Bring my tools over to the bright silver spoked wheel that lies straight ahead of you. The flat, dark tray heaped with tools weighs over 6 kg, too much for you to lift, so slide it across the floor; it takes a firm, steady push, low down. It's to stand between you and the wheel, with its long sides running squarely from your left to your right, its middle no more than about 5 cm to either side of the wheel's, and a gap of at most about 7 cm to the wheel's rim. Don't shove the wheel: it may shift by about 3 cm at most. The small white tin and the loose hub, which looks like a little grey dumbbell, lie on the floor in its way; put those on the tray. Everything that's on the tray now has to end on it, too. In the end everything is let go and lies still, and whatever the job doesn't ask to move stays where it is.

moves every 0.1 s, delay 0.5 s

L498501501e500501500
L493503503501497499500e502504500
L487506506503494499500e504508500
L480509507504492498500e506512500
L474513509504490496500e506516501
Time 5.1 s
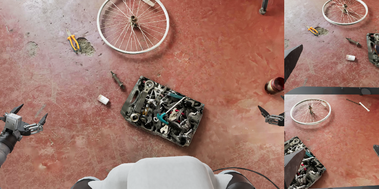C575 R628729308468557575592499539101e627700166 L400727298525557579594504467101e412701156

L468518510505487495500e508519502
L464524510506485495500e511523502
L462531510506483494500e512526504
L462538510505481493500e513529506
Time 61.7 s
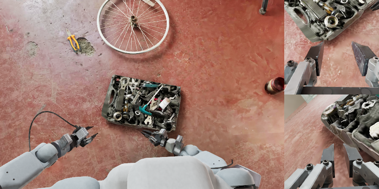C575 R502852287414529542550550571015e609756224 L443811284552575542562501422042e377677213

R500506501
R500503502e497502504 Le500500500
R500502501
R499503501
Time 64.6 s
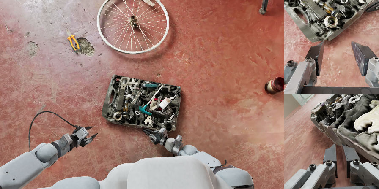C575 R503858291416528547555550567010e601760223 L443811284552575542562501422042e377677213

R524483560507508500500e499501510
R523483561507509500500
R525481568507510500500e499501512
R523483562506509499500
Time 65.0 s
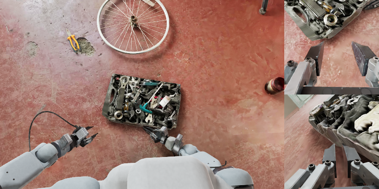C575 R504858294417528549556549566013e600760222 L443811284552575542562501422042e377677213

R523481561507509500500
R526480566507509500500e500500512
R525482563507509500500
R523481562507509500500
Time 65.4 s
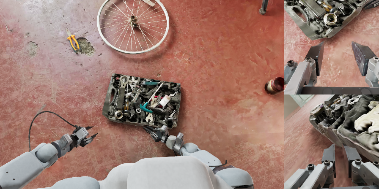C575 R505858295416528547555549568012e600760223 L443811284552575542562501422042e377677213

R519482557506507500500
R520481566507507501500e499501521
R519482562507507500500
R519481562506508500500
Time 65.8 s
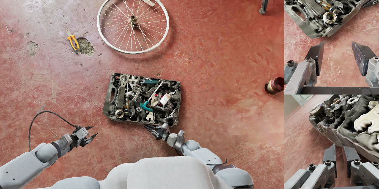C575 R507858298416528546554549568011e600760224 L443811284552575542562501422042e377677213

R522479565507510500500e500500515
R521481563507510500500
R522480568507511500500e499500514
R521481565507510500500
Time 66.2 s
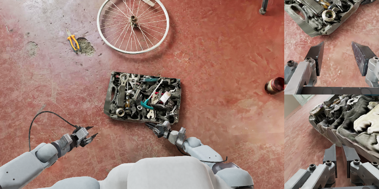C575 R508858300415528544552549570012e599761226 L443811284552575542562501422042e377677213

R522479569507512500500e498501514
R521480566507511500500
R519479563507509501505
R516480557506507501500
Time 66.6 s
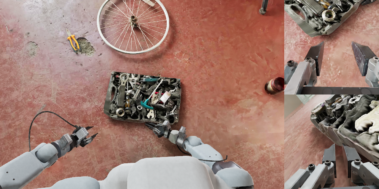C575 R507858299413528542550549571013e599761227 L443811284552575542562501422042e377677213

R514480555506507501500
R514480557506507501500
R515480558506507501500
R516478564507508501500e498500521
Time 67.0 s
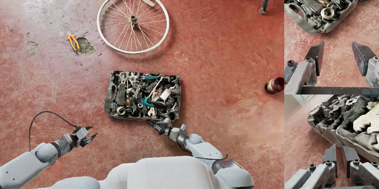C575 R509858303414528543552549570010e599761229 L443811284552575542562501422042e377677213

R516480562506507501500
R517478566507509501500e498499519
R517479564507510500500
R518477568508511500500e500499515
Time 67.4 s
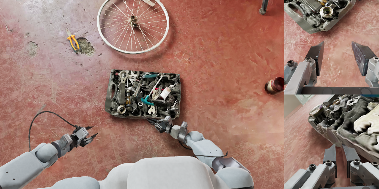C575 R510857306413528541549549572011e599761231 L443811284552575542562501422042e377677213

R517478565507510500500
R517477569508511501500e499499517
R517478566507510501500
R516478562507509501500
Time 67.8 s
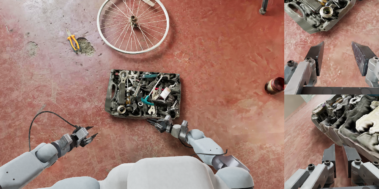C575 R510857305411528537546550573013e598761233 L443811284552575542562501422042e377677213

R516476566507508501500e498498521
R515479563507507501500
R516477567507509501500e499498520
R516478564507510500500
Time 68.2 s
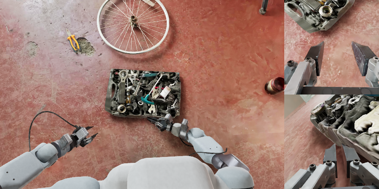C575 R510858307411528537546549573010e598761235 L443811284552575542562501422042e377677213

R514477560507508501500
R515475567507508501500e499497522
R514477564507508501500
R513476568507509501500e498497521
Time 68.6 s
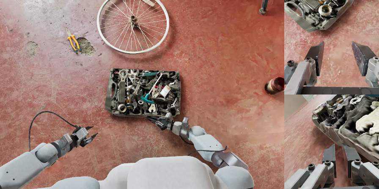C575 R511857308410527535544550575012e597761237 L443811284552575542562501422042e377677213

R513477565507509501500
R513476567507510501500e500497518
R512478563507509500500
R510478559507508501500
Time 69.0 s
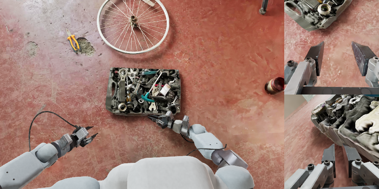C575 R512857310410528534543550575013e597761239 L443811284552575542562501422042e377677213

R511477565508508501500e496496525
R510478562507507501500
R510476565507508501500e496496524
R510479562506508501500
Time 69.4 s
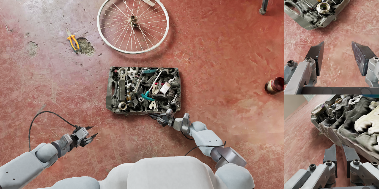C575 R512857313410528533543550575012e596761242 L443811284552575542562501422042e377677213

R509478559507507501505
R507476558507506501500e496495522
R507479556505507500500
R506479552506507501500
